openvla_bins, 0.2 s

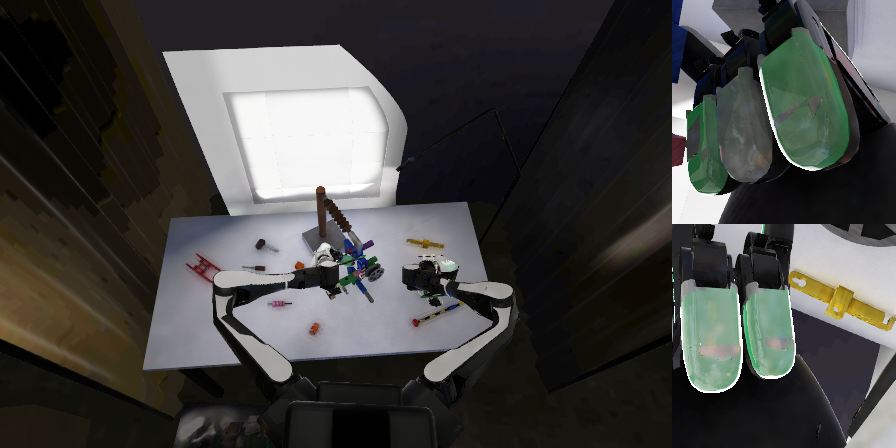R 353 218 1392, -22 29 93, -80 50 -34, 86, tips 39 132 78, 45 19 85, 24 79 11, 36 79 -5, 51 78 -21. L 46 124 1330, 78 -13 61, -62 -18 76, 20, tips 23 -97 66, 22 -49 70, 16 -78 7, 32 -76 -5, 50 -74 -17. Camera 1306, 0 -56 -83

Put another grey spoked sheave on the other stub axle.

126 130 135 128 128 128 219 128 128 128 128 128 128 128 128 128 128 128 128 128 128 128 128 128 128 128 128 128 11 128 128 128 128 128 128 128 128 128 128 128 128 128 128 128
